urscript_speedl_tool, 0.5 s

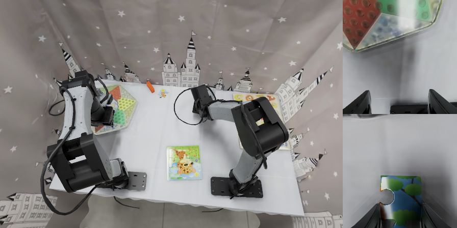R 161 813 479, 14 80 58, 97 -1 -23, 39. L -266 696 325, 0 100 -2, 100 0 -6, 55. Camera 827, 0 88 47, 100 0 0

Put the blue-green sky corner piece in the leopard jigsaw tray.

speedl(in_tool([-0.002, 0.002, 0.000, -0.01, 0.01, 0.01]), a=5) # right
rq_move(112) # right
speedl(in_tool([0.000, 0.000, 0.000, 0.00, 0.00, 0.00]), a=5) # left
rq_move(113) # left
